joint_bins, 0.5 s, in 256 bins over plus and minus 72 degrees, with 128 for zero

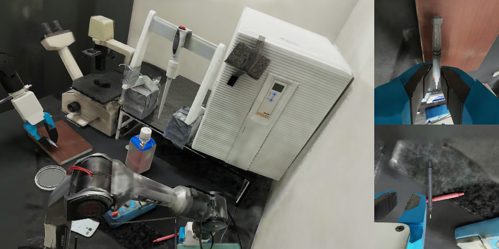R joints -53 94 -69 17 61 -134, 293 -511 63, 34 2 -94, -43 89 -14, 27. L joints -3 93 -72 -21 61 62, 356 106 55, 17 -44 -88, 95 -18 27, 11. Camera -220 -494 806, 81 19 -56, 39 -88 28

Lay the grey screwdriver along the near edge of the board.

128 128 128 128 128 128 43 129 129 133 125 123 131 0
